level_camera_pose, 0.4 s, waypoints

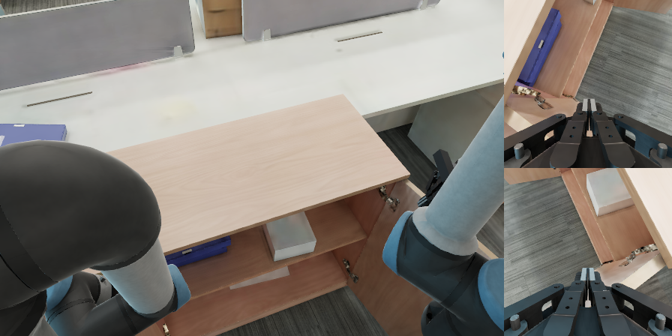R 490 849 593, -37 93 3, 5 -1 100, 1. L -271 858 314, 25 93 25, 67 2 -74, 1. Camera 1263, 0 76 65, 100 0 0
R622712398463593503505499600001 L432714329525593525567502426001

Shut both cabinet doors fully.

R641710401462593503506499600000 L413708317526593527571501429000
